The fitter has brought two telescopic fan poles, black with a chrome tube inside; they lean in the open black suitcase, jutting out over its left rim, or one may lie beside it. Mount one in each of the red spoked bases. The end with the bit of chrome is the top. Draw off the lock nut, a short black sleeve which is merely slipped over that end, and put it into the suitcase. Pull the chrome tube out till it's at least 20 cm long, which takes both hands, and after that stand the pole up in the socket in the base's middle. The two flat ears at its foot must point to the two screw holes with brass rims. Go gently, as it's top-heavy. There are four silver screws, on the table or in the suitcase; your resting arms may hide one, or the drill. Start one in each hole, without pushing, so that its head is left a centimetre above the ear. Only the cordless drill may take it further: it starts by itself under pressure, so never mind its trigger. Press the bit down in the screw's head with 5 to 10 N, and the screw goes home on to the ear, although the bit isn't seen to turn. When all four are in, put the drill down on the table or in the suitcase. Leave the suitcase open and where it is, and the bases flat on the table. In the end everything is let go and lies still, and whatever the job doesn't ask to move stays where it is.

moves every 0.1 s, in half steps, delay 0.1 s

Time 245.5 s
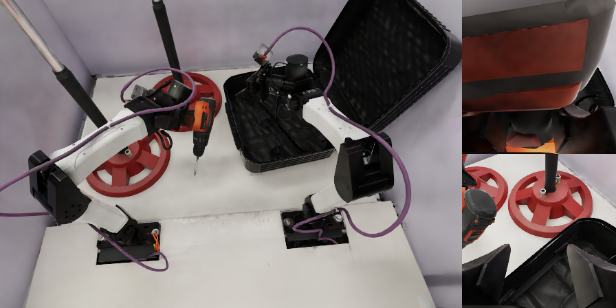C561 R503649396413518546546500589071 L456660383479569570540441570045

R436516536504464500500 L498374564570488474490
R434524538502462500500 L498368564574488472490
R432532534498460500500 L498358564578488470490
R436526532498464500500 L501358560576488470490
R455528511494474498500 L505364552568490470490
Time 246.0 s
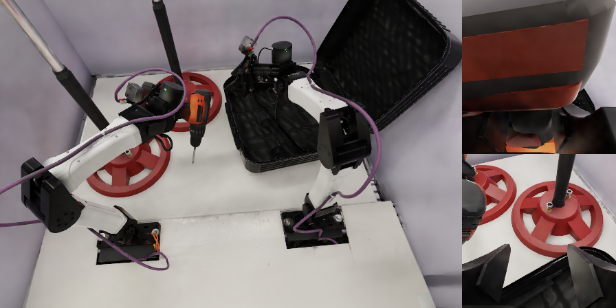C561 R492650407405515528527496596071 L452656387477555580540430559045

R458536506490472497500 L499352552574490466490
R470526496490480497500 L503358544568492466490
R455528515492474498500 L495348544578490464490
R468538502488480495500 L498352538572492464490
R474534495488484495500 L504356534566494464490
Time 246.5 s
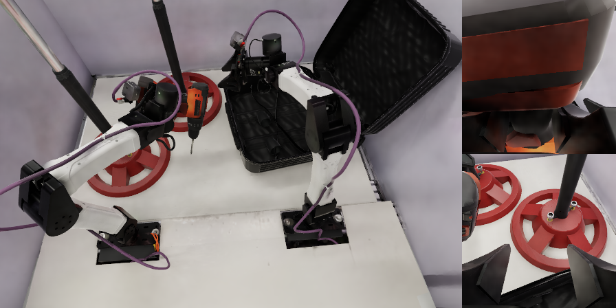C561 R486652412402514515515493599071 L450653391475543587540423550045

R476538493486484495500 L498342534574494462490
R481530489488488497500 L502346530570496460490
R480526493488490497500 L504352526568496460490
R487532483486492495500 L507358520560498461490
R478532493486488495500 L501344522572498460490
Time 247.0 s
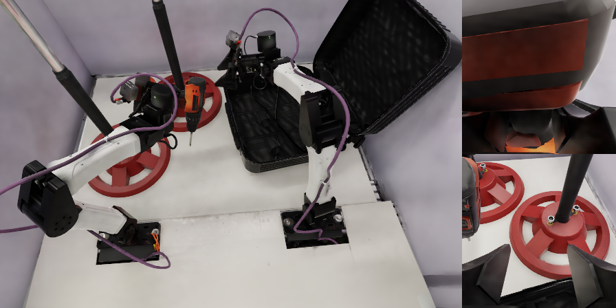C561 R483654414401514510509493599071 L448650393473534590539418543045

R480528495488488495500 L503348520570500460490
R482528495488490497500 L503352518568500460490
R489534483484492495500 L505354514562500462490
R491528479484494495500 L511354511558502459490
R487530485486492495500 L505344514572502460490
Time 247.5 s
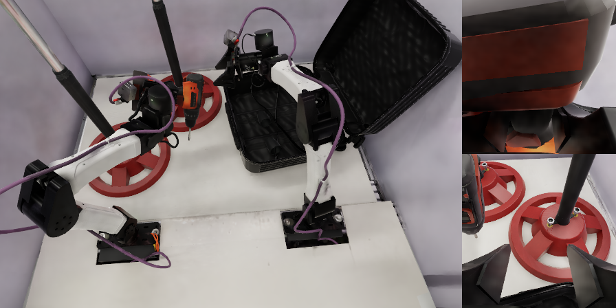C561 R482654416401514507506493600071 L447648395471527592538416537045

R487528489486494497500 L505350514570504460490
R486524491488494497500 L505354512568504460490
R488524493490494497500 L497352514574502462490
R488518493490494497500 L501360512570504464490
R490516493492494498500 L497358512576504466490
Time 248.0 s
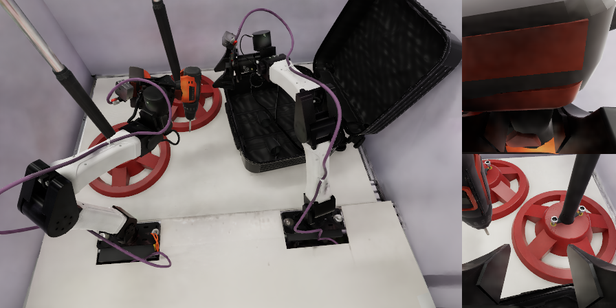C561 R481656416401515504503495600071 L445644396470517594535411528045

R493516490492496498500 L495360514580504467490
R495516488492496498500 L499364514582506469490
R495516490492496498500 L505376510574510470490
R495516490492498498500 L508380506572512472490
R494514492492498498500 L510380501574514474490
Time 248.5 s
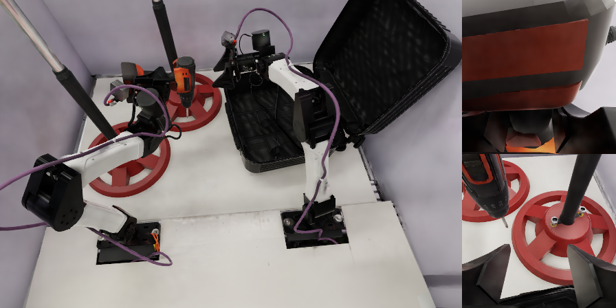C561 R480656416401515503502496600071 L441639399465503594532406515045

R496510494494498500500 L510378499576514474490
R498508496 L510378497575516476490
L511380491573518478490
L511382487573518480490
L515384481569522480490
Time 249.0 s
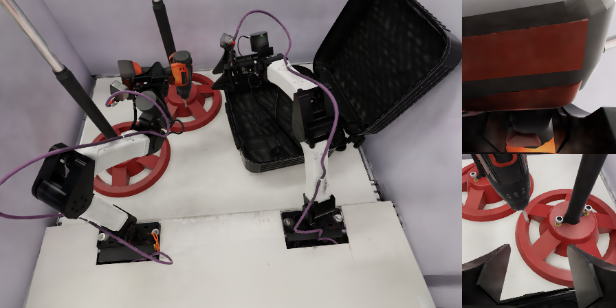C561 R479658415401516501501498600071 L439637402461492592531405505045

L523390479563524482490
L527394476559526483490
L529398476555526485490
L529402476553526485490
L531408478551526487490
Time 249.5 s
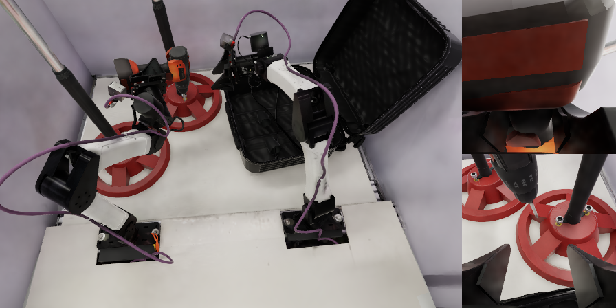C561 R479658415401516501501498600071 L437635402459487590529404499045

L531410478549526487490
L529412478547526489490
L527414478545524489490
L521416475543522488490
L517424475539518488490
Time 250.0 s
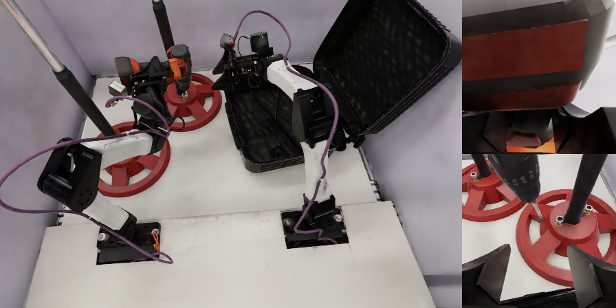C561 R479658415401516501501498600071 L439633402463482591527404492045

L511434479535514490490
L505444480529510490490
L499450482525506491490
L495456482523502489490
L489458481521500489490
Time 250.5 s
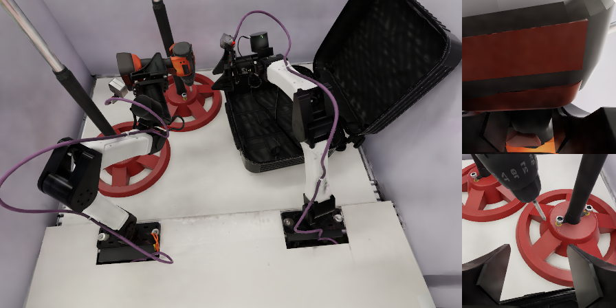C561 R479658415401516501501498600071 L442629401470476592526405484045

L487458481521498489490
L485458481521496489490
L487458481521498489490
L487462489517500491490
L484466497514504495490
L481472515512512499490
L478478531508520504490
L472478540508528506490
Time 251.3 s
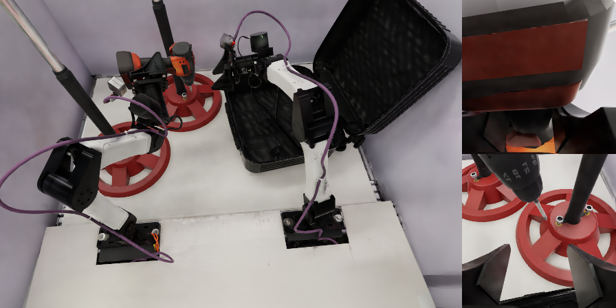C561 R479658415401516501501498600071 L441630403473476593526405483045

L470476542510532505490
L484464527514528501490
L487446517524526495490
L486424507532522494490
L492404498539518490490
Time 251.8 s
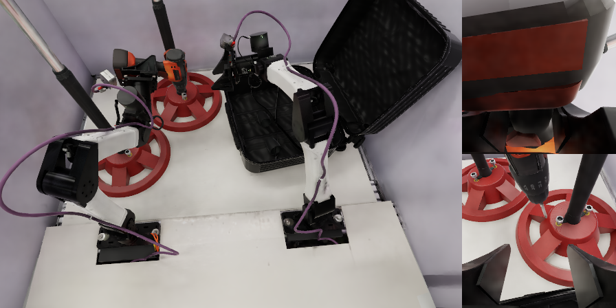C561 R479658415401516501501498600071 L433639411486485598530405490045

L486390495543510488490
L474380497547498487490
L472376494547494487490
L470380496545490487490
L470380492545488487490
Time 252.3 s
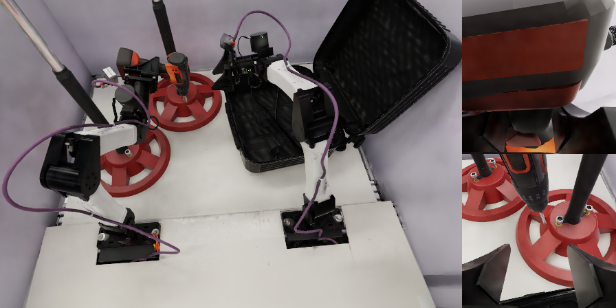C561 R479658415401516501501498600071 L435643414499488599528405488045

L470380494545486487490
L470378494545486487490
L468378494545486487490
L466380494543486488490
L467376490545484489490
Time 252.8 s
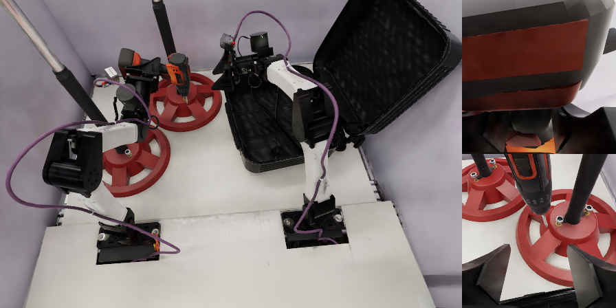C561 R479658415401516501501498600071 L435645417500489599528405490045

L467374488545484487490
L469374486545484487490
L469374486545484487490
L469374486545484487490
L469374486545484487490
L471378486543486488490
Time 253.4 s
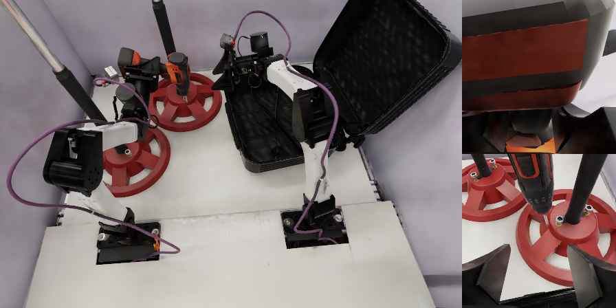C561 R479658415401516501501498600071 L434644417500488599528405489045

L473392482541488488490
L477412479535490490490
L481430475533492492490
L490434473530496494490
L496434474530500496490
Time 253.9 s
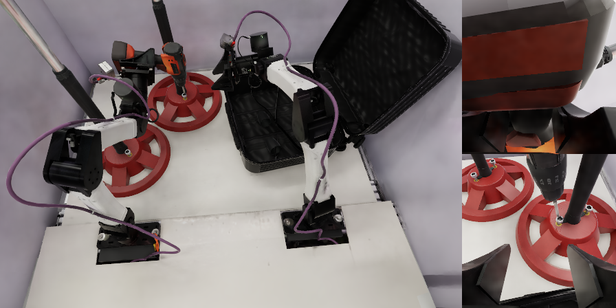C561 R479658415401516501501498600071 L431638419493484598526405486045

L497434474530502496490
L499434474530502498490
L499434474530502498490
L499436474530502498490
L499438476530502498490
L499440478528502498490
L499444482528502498490
L499448484528502498490
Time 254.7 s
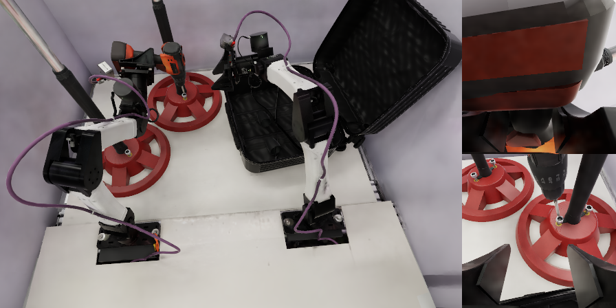C561 R479658415401516501501498600071 L431638419492484598526404486045

L499450486526502497490
L499452488526500497490
L499454490526500497490
L501458490524500497490
L500462492524500497490
L500464494524500497490
L500466494522500497490
L500466494522500497490
L500468496522500497490
L500468496522500497490
L500468496522500497490
L500468496522500497490
L500466494522500497490
L500464494524500497490
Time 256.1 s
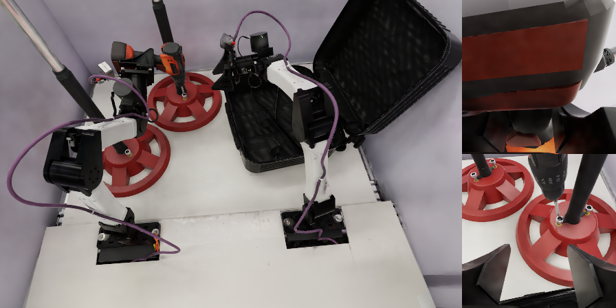C561 R479658415401516501501498600071 L431639419492485599527404487045

L501452490526500497490
L499440484528502496490
L501438484528502498490
L501438484528502498490
L501450488522502497490
L500462492518502499490
L502474494514502499490
L502484498510502501490
L504484498508502500490
L504492500506502500490
L504498502504502500490
L504504504502502500490
L504508504500502502490
L504512504
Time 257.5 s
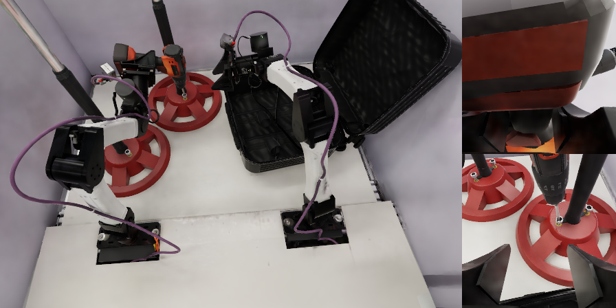C561 R479658415401516501501498600071 L431642421492486599527404489045

L504514506
L504518506498502502490
L506522508
L506520506
L506520504
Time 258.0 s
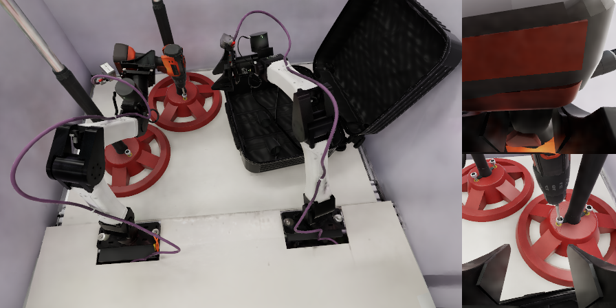C561 R479658415401516501501498600071 L430642421492486599526404489045

L506518504
L506516502
L506516502
L506514502
L504514502
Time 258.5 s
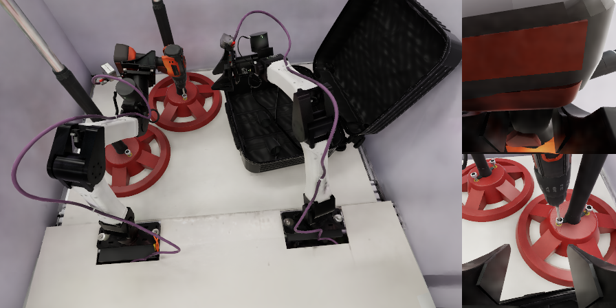C561 R479658415401516501501498600071 L431643422492487599526404489045

L502510500
L502504498
L502498496
L502498496
L502498496
L500502496
L500506498500500502490
L500506498
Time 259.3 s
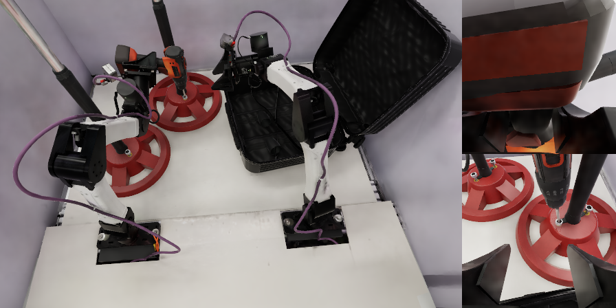C561 R479658415401516501501498600071 L431644422493488599526404490045

L500506498
L500506498
L498506498
L500506498
L500506498
L500506498
L498506498
L498506498
L498506498
L497468488516498499490
L495430478530498496490
L494418474534498494490
L492406473538496494490
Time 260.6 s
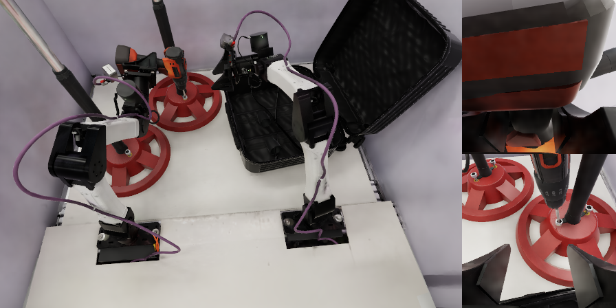C561 R479658415401516501501499600071 L431644422494487599527404489045

L489408475537496492490
L487410475535496492490
L487414477533496490490
L487420479529494490490
L487420481529494490490
